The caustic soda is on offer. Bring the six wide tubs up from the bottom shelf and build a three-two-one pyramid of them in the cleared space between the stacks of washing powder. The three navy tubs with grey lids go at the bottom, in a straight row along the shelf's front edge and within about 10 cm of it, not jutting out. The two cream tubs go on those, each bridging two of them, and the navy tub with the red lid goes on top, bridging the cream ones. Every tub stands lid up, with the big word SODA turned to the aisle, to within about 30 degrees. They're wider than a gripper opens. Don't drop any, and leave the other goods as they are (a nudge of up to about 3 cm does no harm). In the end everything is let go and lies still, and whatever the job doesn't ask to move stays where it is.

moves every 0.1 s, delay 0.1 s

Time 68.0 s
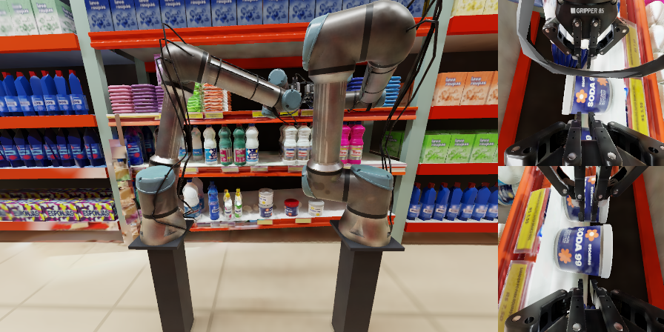C515 R584472536475521594496402521015 L554473530528519594504598479015

R501502475499504499500 L492502479499502500500
R499502475499505500500 L490502479499503500500
R498503475498506500500 L487503480498504500500
R497504475498506500500 L485503481498504500500
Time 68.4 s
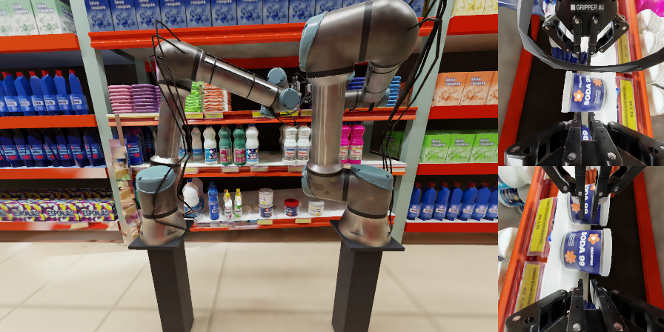C515 R584473530477522595496402521015 L553473524529519594504598479015

R496504475498507500500 L484504482498504500500
R495505475498507500500 L484505483498504501500
R496504481499505500500 L487504487498503501500
R496505481499505500500 L487505488498503501500
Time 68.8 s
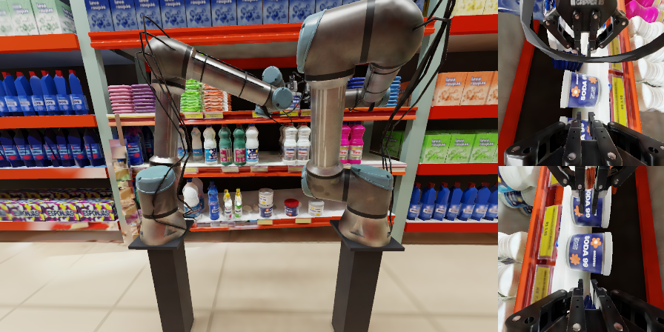C515 R583473524483523596497403523015 L549474520532521592503597477015

R496506481499505500500 L486505488498503500500
R496505485499504500500 L489504491
R496506484498505500500 L488506490
R496508483498505500500 L487508489499502500500
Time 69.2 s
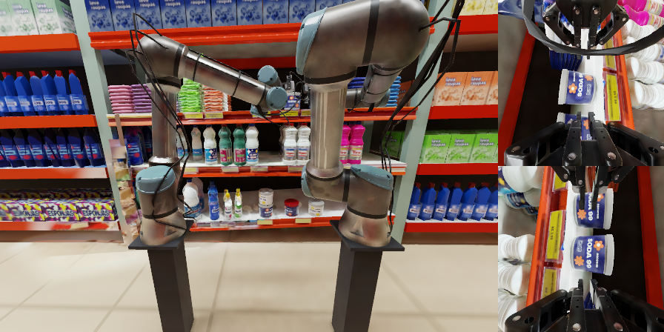C515 R583475520487524596498403524015 L546475517534522591502597476015

R495511482498506500500 L486511489499502501500
R495513481498506499500 L485513489
R495516482499505500500 L486515490498502501500
R495518484499504500500 L487517491
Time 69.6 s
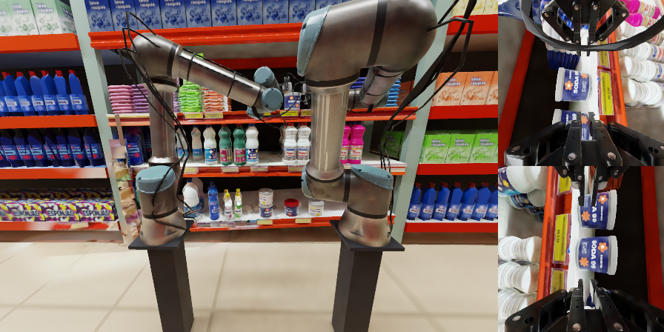C515 R582477516491525596499403525015 L544477515536523591501597475015

R494520487499503500500 L488519492
R494521489 L489521494
R494522491500502500500 L490522495
R494522492 L490522496
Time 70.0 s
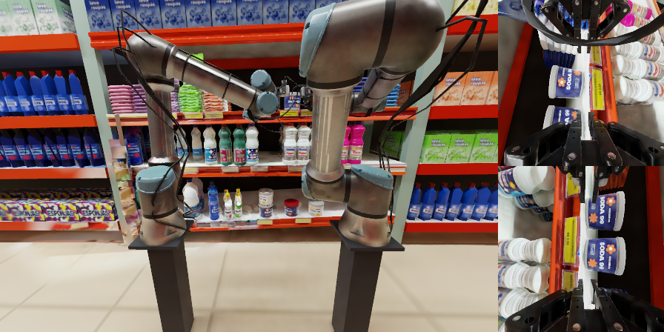C515 R580482513494526596500404526015 L541482513536524590500596474015

R494522493 L491523496
R494523494 L491523497
R494524496 L492523498
R494525497499501500500 L492524498
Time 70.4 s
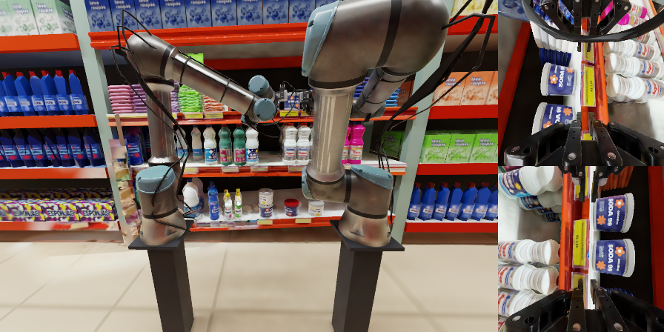C515 R579487511495526596500403526015 L539487512537524590500596474015

R494525497 L493525499500500501500
R494525497 L493526499
R494525497 L493526499
R495524497 L493524499
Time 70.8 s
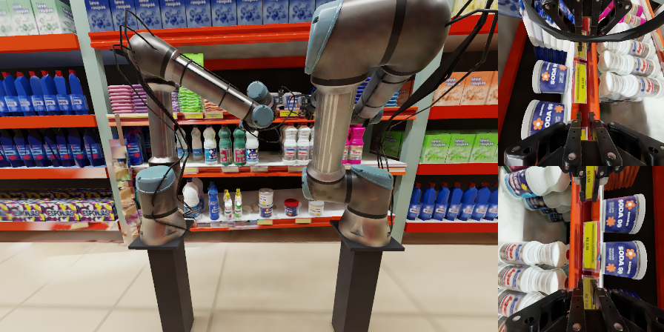C515 R577492511495527596500404527015 L537493511536525590500596474015

R495524497 L493524499
R494524498 L493524499
R494524498 L493525499
R494524498 L493525500
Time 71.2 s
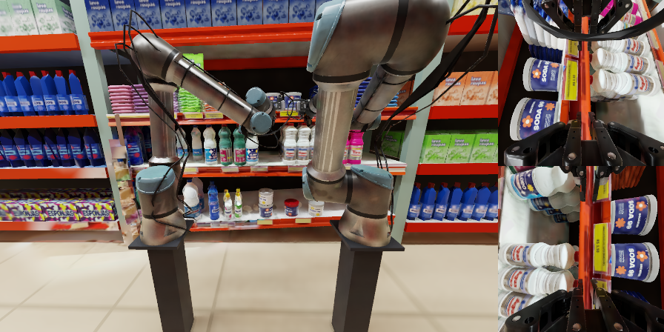C515 R576498510496527596500404527015 L536498511536525590500596474015

R494524498 L493525500
R494525498 L493525500
R494525499 L492525500
R494524499 L493524500
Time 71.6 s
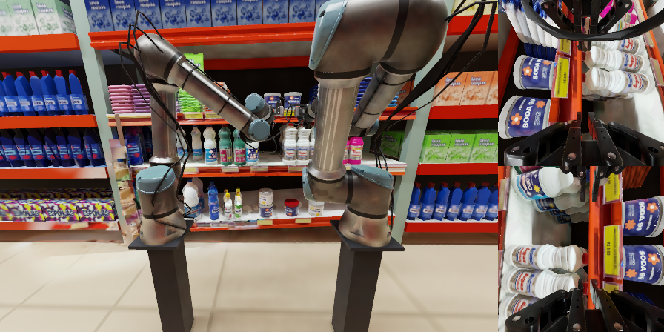C515 R575504510496527596500404527015 L535504511536525590500596474015

R494523499 L493524500
R494523499 L493524500
R494524499 L492525500
R494524498 L492525500
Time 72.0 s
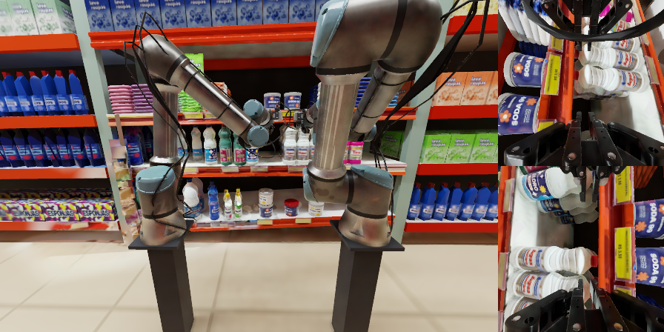C515 R573509510496527596500404527015 L533509510536525590500596474015

R494525498 L492525500
R493525498 L492525500
R493525498 L492526500
R494523499 L493524500
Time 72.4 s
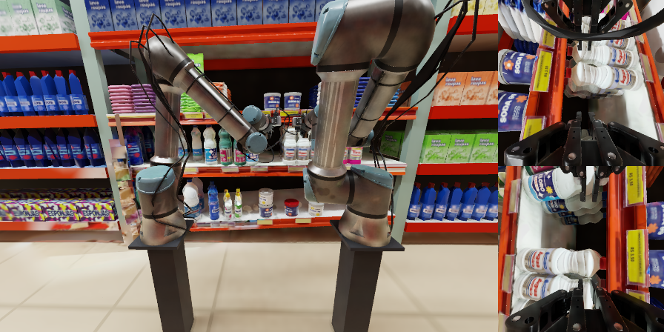C515 R572515509496527596500404527015 L532515510536525590500596474015

R494523499 L493524500
R494523499 L493524500
R494524499 L492525500
R494524499 L492525500
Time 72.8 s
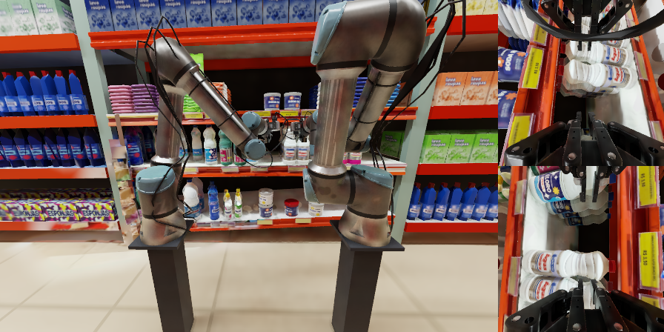C515 R570521509496527596500404527015 L530521510536525590500596474015

R494525498 L492525500
R494525498 L492525500
R493525498 L492525500
R494523498 L492524500
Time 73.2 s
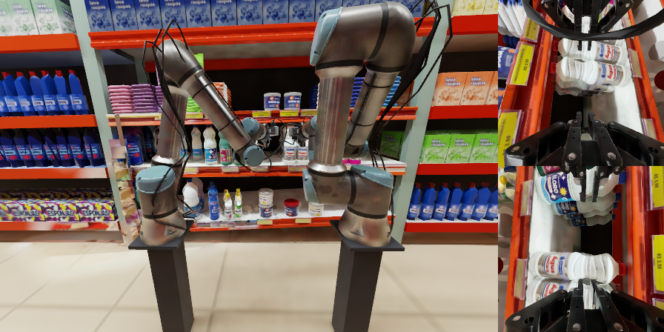C515 R569526509496527596500404527015 L529526510536525590500596474015

R494523499 L492524500
R494523499 L492524500
R494524499 L492524500
R494524498 L492525501
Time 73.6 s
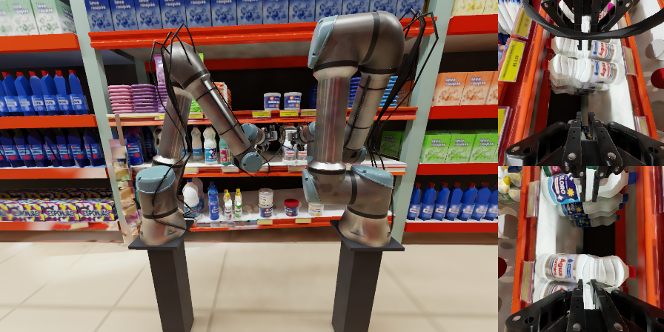C515 R567532509496527596500404527015 L527532510536525590500596474015

R494524498 L492525501
R494524498501501501500 L492525500
R493525498 L492525500
R494523499 L493524500500499501500
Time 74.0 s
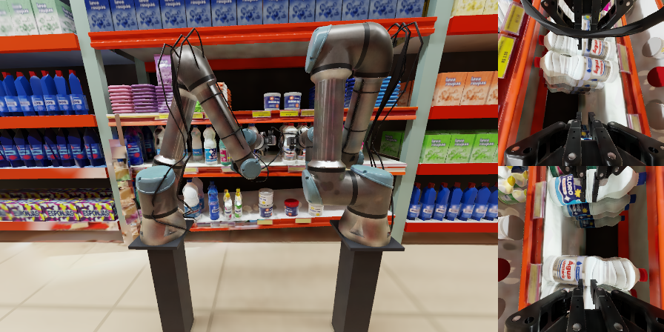C515 R566538509496527596500404527015 L526538510536525590500596474015

R494523498 L493524500
R494523498 L492524500
R494524498 L492524500
R494524498 L492524500
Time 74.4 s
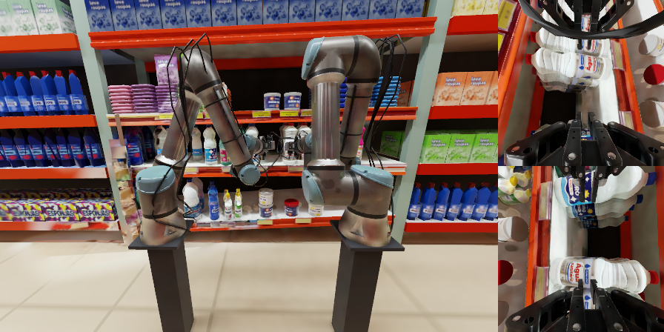C515 R564543508496526597501403526015 L524543510536525590499596474015

R494525498 L492524500
R494525498 L492525500
R494525499 L492525500
R494523499 L493524500
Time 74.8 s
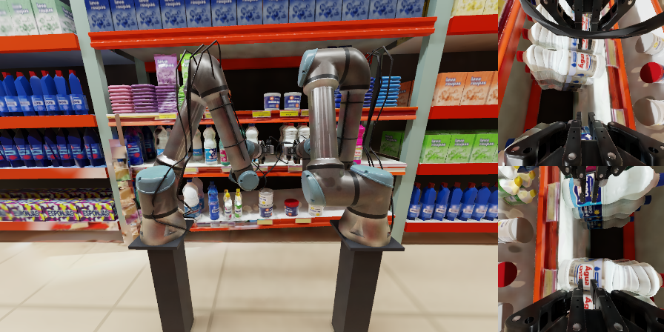C515 R563549508496526597501403526015 L523549510535525590499596474015

R494523499 L493524500
R494522499 L492524500
R494523499 L492524500
R494523499 L492524500
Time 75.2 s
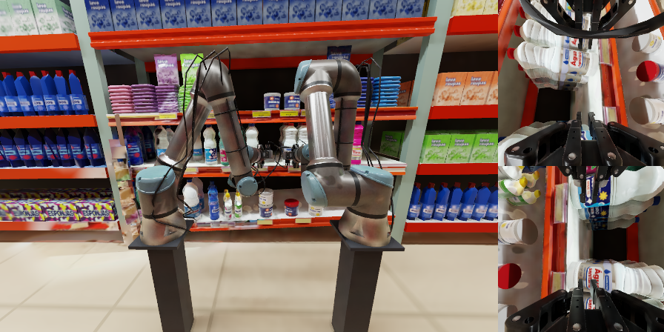C515 R562555508496526596501403526015 L522555510535525590499596474015

R494524499 L492524500
R494524498 L492524500
R494524498 L492525501
R495523498 L492524501
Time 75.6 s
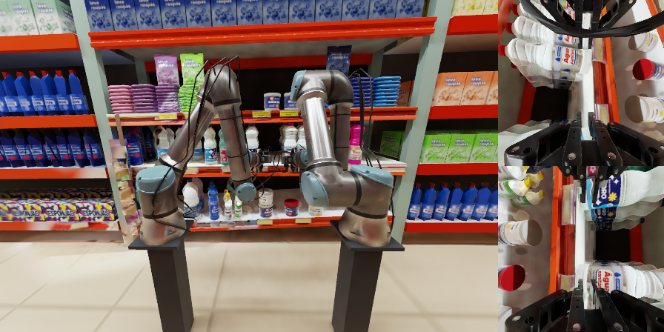C515 R560560507496526597501403526015 L520560509535525590499596474015

R495523499 L492524501
R495523499 L492524501501501501500
R494523499500499501500 L492524501
R494524499 L493524501
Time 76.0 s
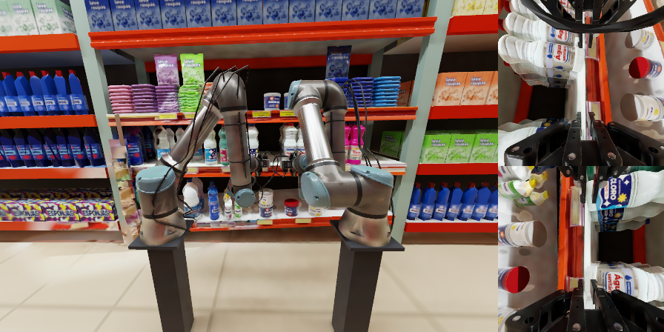C515 R559566507496526597501403526015 L519566510536525590499597474015

R494524499 L493524501
R494524499 L493524501
R494524498 L493524501
R494523498 L493523501
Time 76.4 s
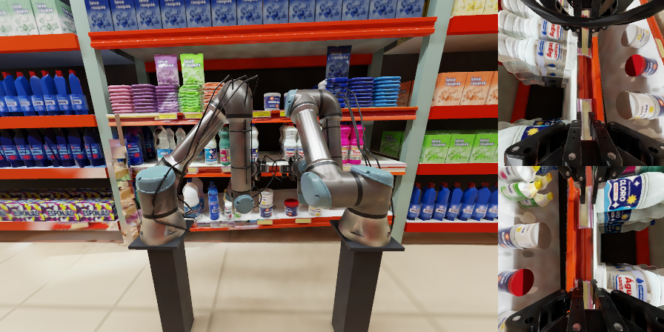C515 R557572507495526596502403526015 L517572510536524590498597475015

R494523499 L493523501
R494523499501500501500 L493523502
R494523499 L493523502
R494524499 L493524503500501501500
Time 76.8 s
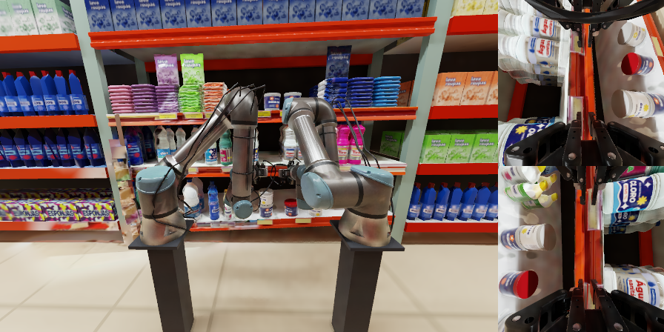C515 R556577506495526597502403526015 L516577510536524590498597475015

R494524499 L493524503
R494523499501499501500 L493523503
R494523500 L493523503
R494523500 L493523504501501500500
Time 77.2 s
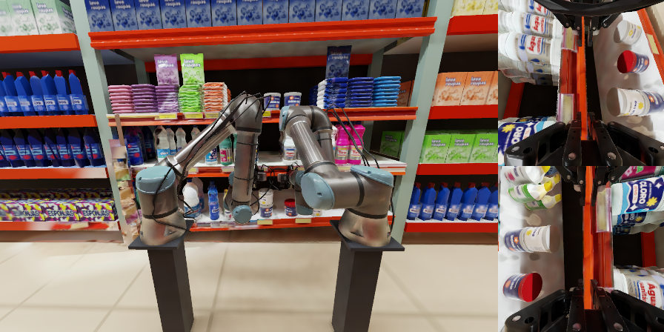C515 R554583506495525597503403525015 L514583510536525590497597475015

R493524501 L493524504
R493524501501499501500 L493524505
R493524501 L493524505501501500500
R493523501 L493523505
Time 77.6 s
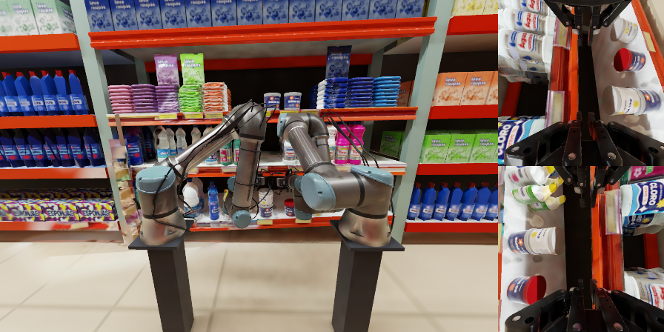C515 R553588506494524597503403525015 L513588511537524590497597475015

R492523501501498501500 L493523506501502501500
R492523502 L493523507
R492523503 L493523507
R491523503501498501500 L493523508501502501500
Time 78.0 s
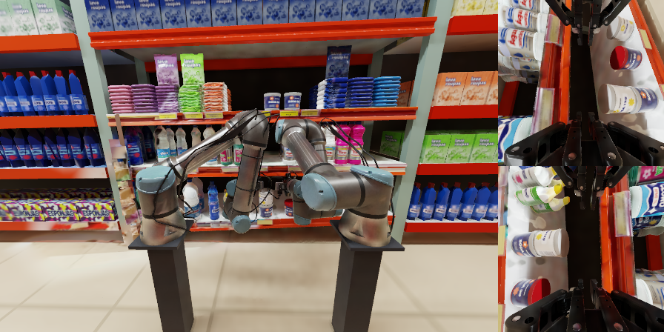C515 R551594507493524597504403524015 L512594513538524589496597476015

R491523503 L493523508
R491522503 L493522508
R491522504501498502500 L493522509500502500500
R491522504 L493521509500502500500
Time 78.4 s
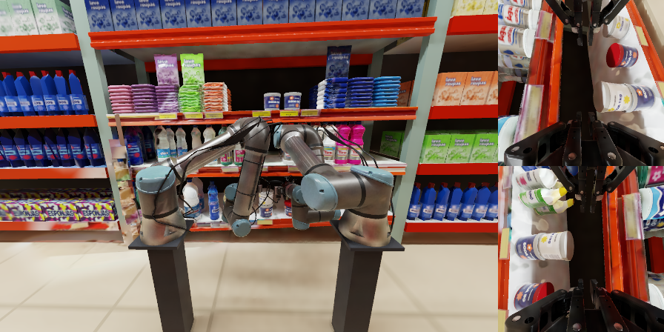C515 R549599507491523597504403523015 L510599514539523589495597477015

R491522505 L494521510501503500500
R490522505501498502500 L494521511
R490522506 L494522511501503501500
R490521506 L494521511
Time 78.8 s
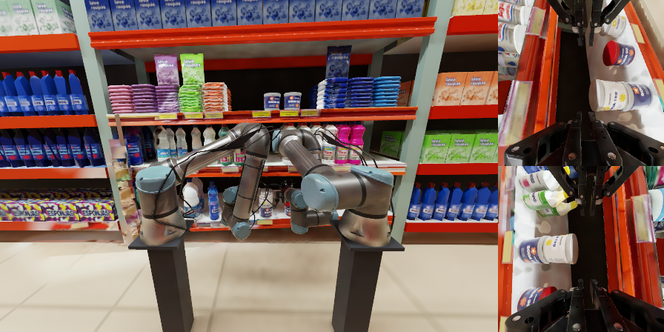C515 R547605508490522597505403523015 L509605517541523588495597477015

R490521506501498502500 L494521511501503501500
R490521507 L494521512
R490521507501498502500 L494520512501503500500
R489521507 L493520513501503500500
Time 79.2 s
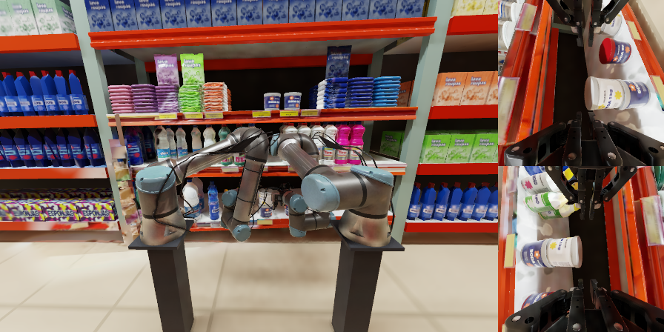C515 R544610510488521597506403522015 L508610519543523588494597478015

R489521508501498501500 L493520513501503500500
R489521508501498501500 L493521513501503501500
R489521508501498501500 L494521513501503501500
R490521508501498501500 L494520513501503501500
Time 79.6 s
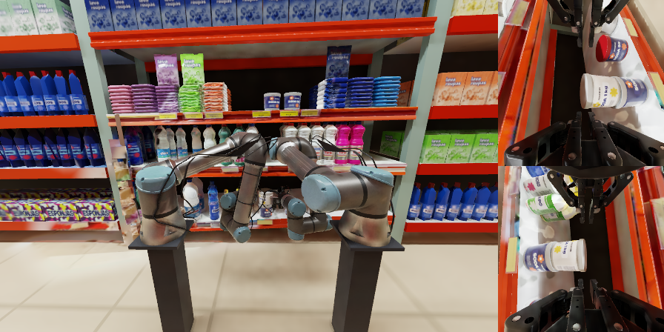C515 R542615512486520597507403521015 L507614522545522587493597479015

R492516506 L495515510
R493515506501498501500 L495514509500503500500
R493513506 L496513509
R493513506501498501500 L496512509500503500500
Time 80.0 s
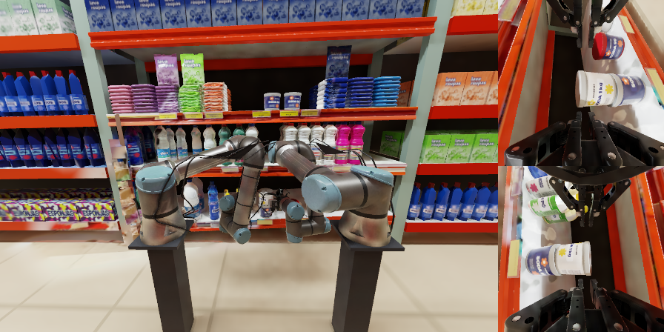C515 R540619513485519597508402520015 L506619525547522586492598480015

R493513506 L496512509
R493513506 L496512509
R493512505500498501500 L496511508501502500500
R494511505 L496511508
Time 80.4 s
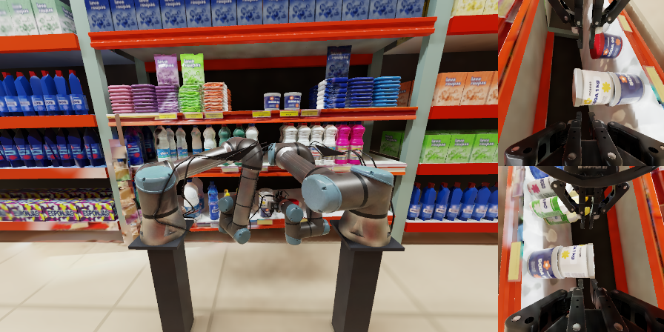C515 R538622515483518597508402520015 L505621527548522585492598480015

R494510505 L496510507
R495509504 L497508506501502500500
R496508504501499501500 L497507505
R496507503 L497506505
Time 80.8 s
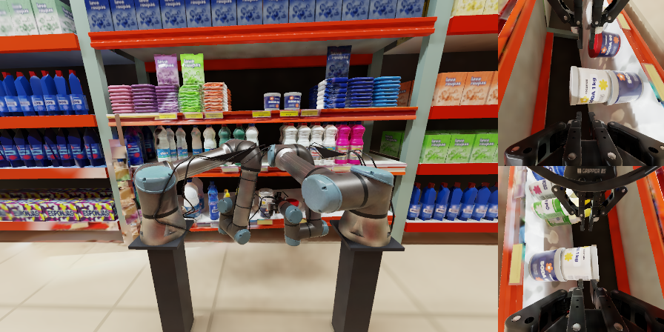C515 R537624516482518597509402520015 L505624529549521584491598481015

R497506503 L497506504
R497506503 L497506504
R497505503 L497505504
R497505502 L498505503500501501500
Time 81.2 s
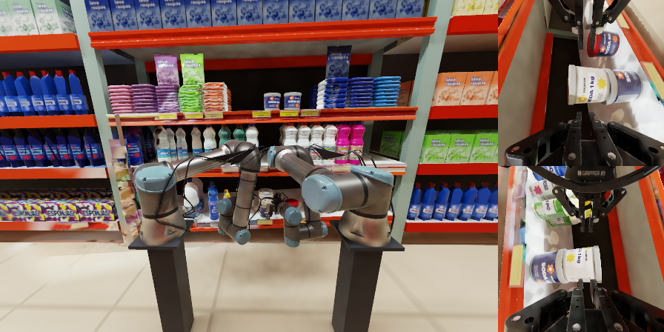C515 R536625516482517597509402519015 L505625530550521584491598481015

R497505502 L498504503
R498504502 L498504503
R498504502 L498504503
R498504502 L498504503
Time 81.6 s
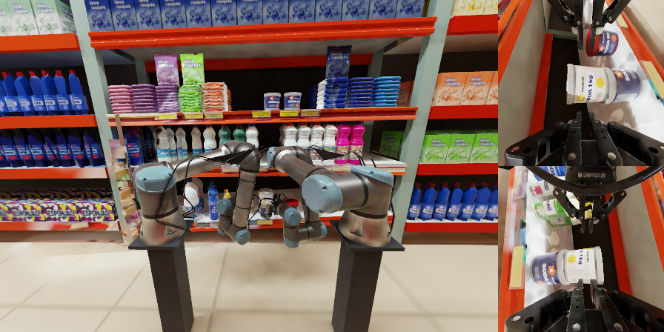C515 R535626517481517597509402519015 L504626531551521584491598481015

R498504502500499500500 L498504503
R498504502 L498504502500501500500
R498504502 L498504502
R499504502 L498504502
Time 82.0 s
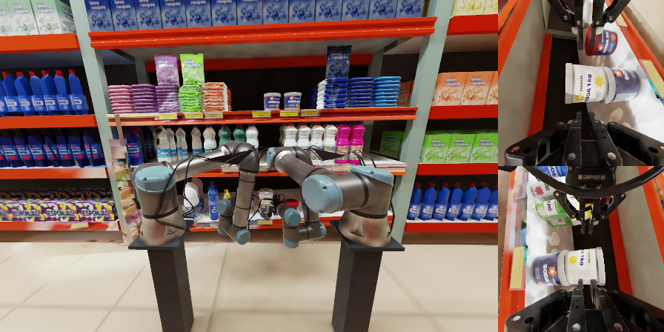C515 R535627517481517597509402519015 L504627531551521583491598481015

R499504502 L498504502
R499504502 L498503502
R499503502 L498503502
R499502501 L498502501
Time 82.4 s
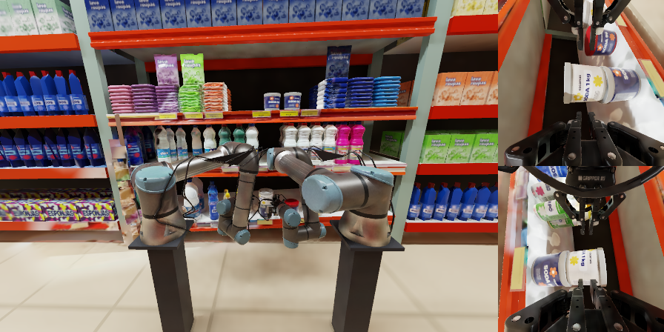C515 R534628518481517597509402519015 L504628532551521583491598481015

L498501501
L498501500
L498501500
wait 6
R503500506 L504500505
R506500511 L507500510
R509500516 L510500515
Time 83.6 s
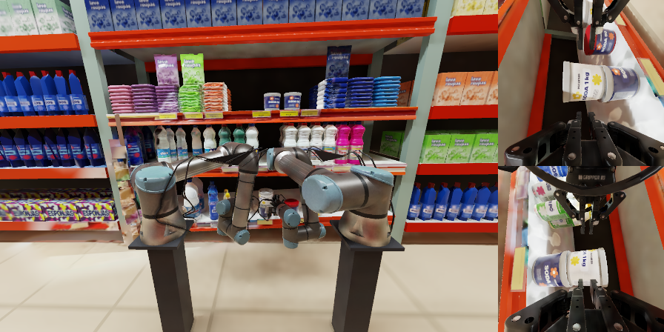C515 R534629518481517597509402519015 L504628532551521583490598481015

R511500519 L512500519
R512499521 L514498521
R511498522 L514498521
R511498521 L514498521
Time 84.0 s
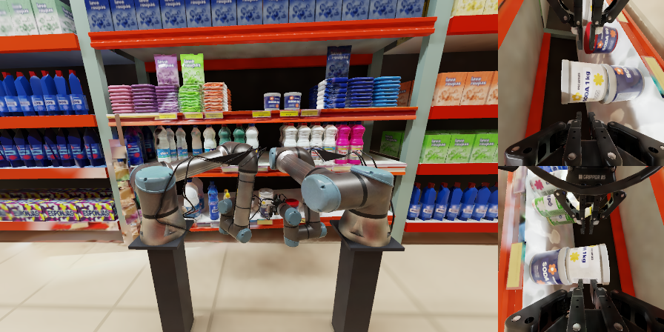C515 R537629522481517597509402519015 L506629536551521583490598481015

R510498519 L512498518
R509498518 L511498517
R508498517 L510498516
R507498516 L509498515
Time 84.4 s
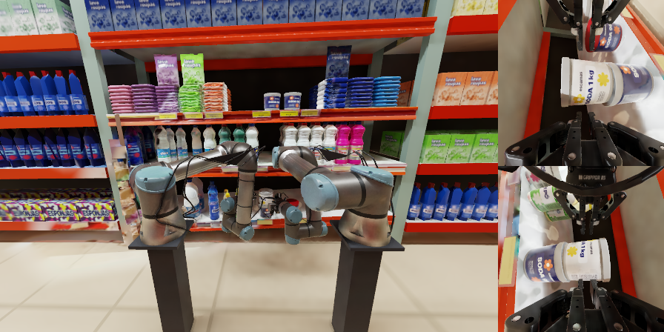C515 R539629526481517597509402519015 L509629540551521583490598481015

R505498512 L507498511
R505497511 L507497510
R505497510 L506497510
R505497510 L506497510
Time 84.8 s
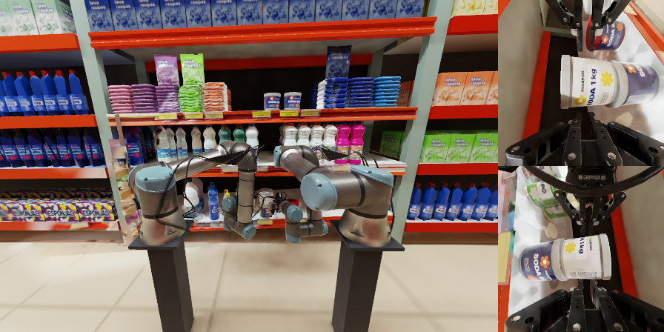C515 R540629529481517597509402519015 L510629543551521583490598481015

R504498509 L506497509
R504498508 L505498508
R503498508 L505498508
R503498508 L505498508
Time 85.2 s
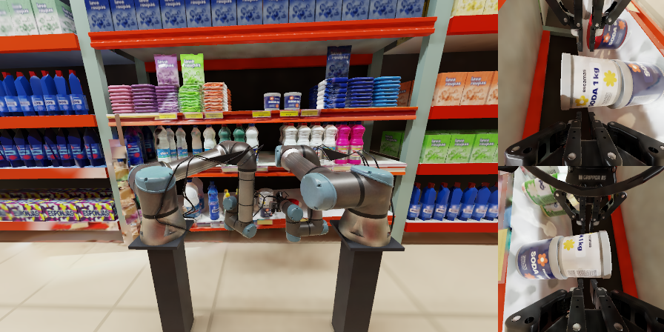C515 R541629531481517597509402519015 L511629545551521583490598481015

R503497508 L505497507
R503497506 L504497506
R501497506 L505497504
R500497505 L505497503
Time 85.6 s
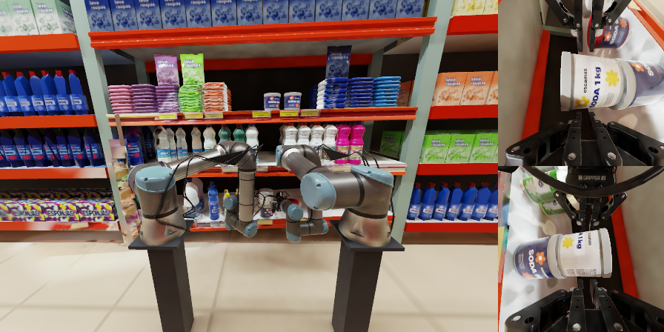C515 R542629533481517597509402519015 L512629546551521583490598481015

R499497505 L505497502
R499497505 L505497502
R498497504 L505496501
R497497503 L505496500
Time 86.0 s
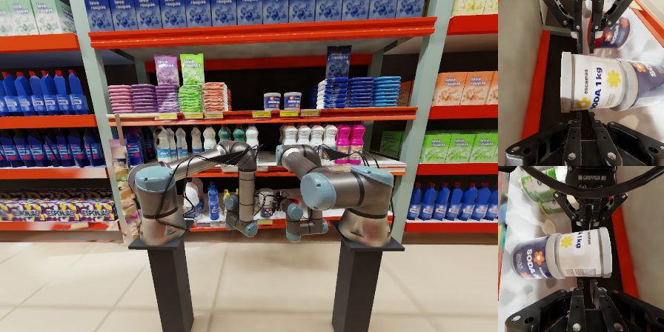C515 R542629533481517597509402519015 L513629547551521583490598481015

R496496503 L506496500
R496496503 L506496499
R496496503 L505497499
R496497503 L505497499
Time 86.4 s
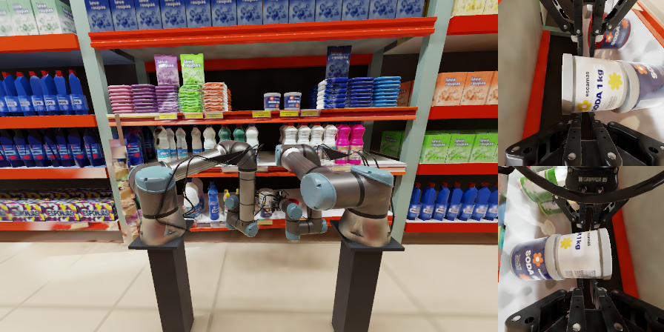C515 R541629534481517597509402519015 L514629546551521583490598481015

R496497502 L505497499
R496497502 L505497499
R496497502 L505497498
R497496502 L504497498
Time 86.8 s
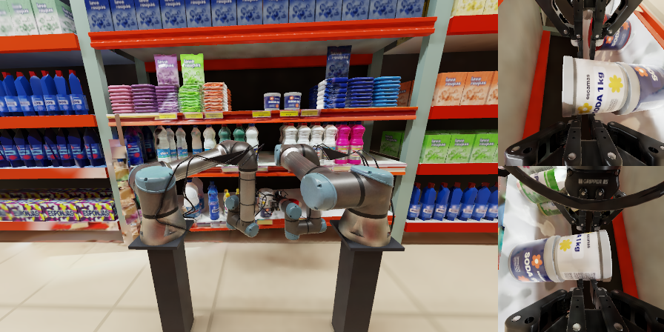C515 R540629534481517597509402519015 L514628546551521583490598481015

R497497502 L504497499
R498497502 L503497499
R498497502 L503497500
R498497502 L503497500
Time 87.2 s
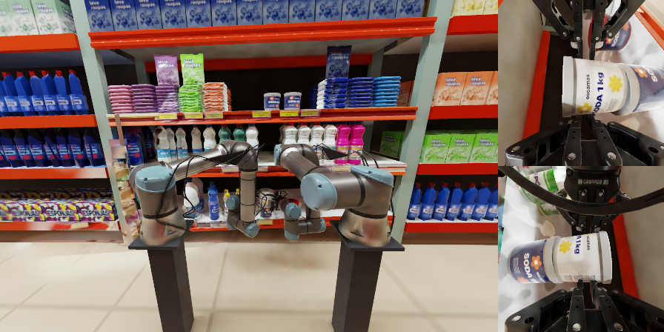C515 R540629534481517597509402519015 L514628546551521583490598481015

R499497501 L504497500
R499497501 L504497500
R499497501 L504497500
R499497501 L504497500
R498497501 L504497500
R498497501 L504497499
R498492499501499501500 L504492496
R498488496 L504488493
R499487491501497501500 L504487487500502499500
R499488486501497501500 L504488482
R499490483500496501500 L505490479
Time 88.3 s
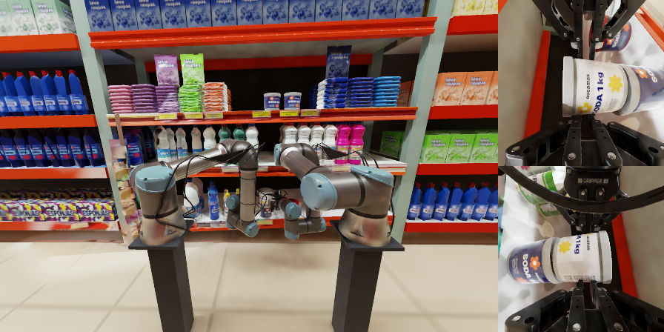C515 R540627534480517597509402519015 L514627544551522583490598481015

R499492482500496500500 L505492478500502498500
R500492481500496500500 L505492477
R500491481500496500500 L504492477499502498500
R500490481501496500500 L504490477
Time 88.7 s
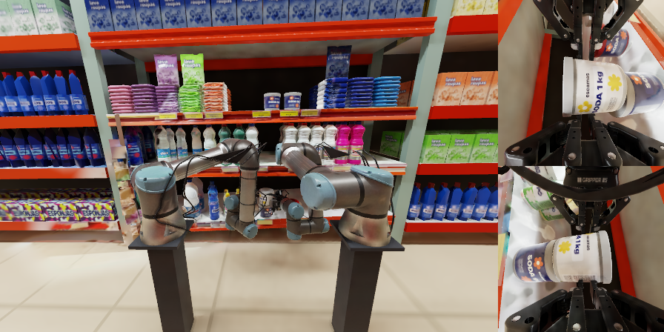C515 R540626529478518596509402520015 L514626539552521583490598481015

R500488481501496500500 L504489477
R500484479501495500500 L505485475499502498500
R500481477500495500500 L505481472500503498500
R500473470500493500500 L505473465500503498500
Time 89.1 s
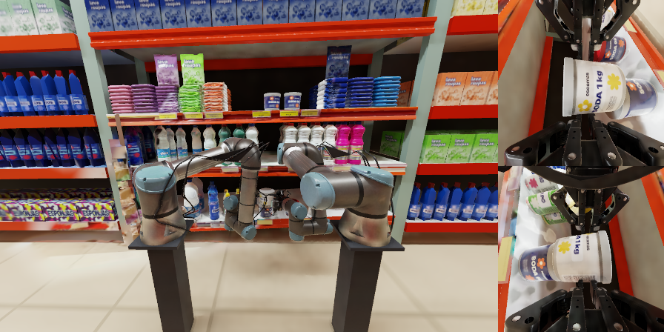C515 R540624524475517595508402520015 L514624534553522582491598480015

R501465464500492500500 L504465458500503497500
R501456455501490500500 L504456446499503497500
R501449448501488500500 L503449438499503496500
R501441446501487500500 L503441434499503496500
